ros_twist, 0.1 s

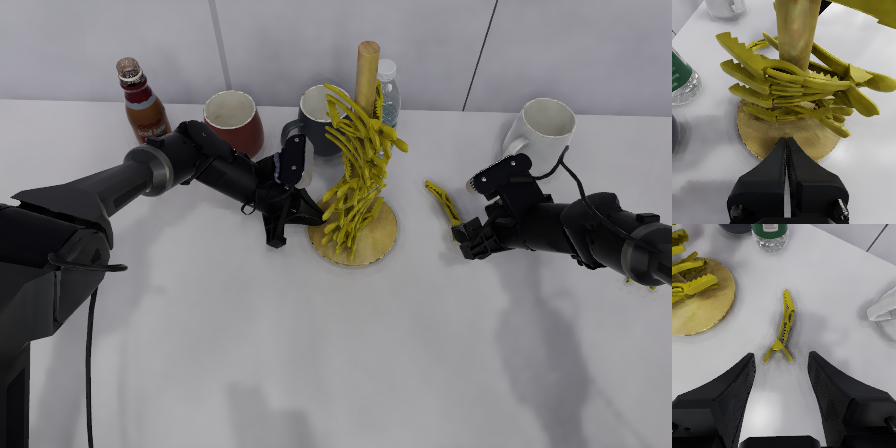R 414 -200 47, 52 33 -79, 55 -83 1, 55. L 431 29 20, 3 -72 -70, -100 -1 -2, 0. Camera 1 4 695, 53 0 -85, 2 -100 2

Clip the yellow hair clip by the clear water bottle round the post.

right_twist: {linear: {x: 0.000, y: 0.000, z: 0.000}, angular: {x: 0.00, y: 0.00, z: 0.00}}
right_gripper: {position: 0.056}
left_twist: {linear: {x: 0.000, y: 0.000, z: 0.000}, angular: {x: 0.00, y: 0.00, z: 0.00}}
left_gripper: {position: 0.000}
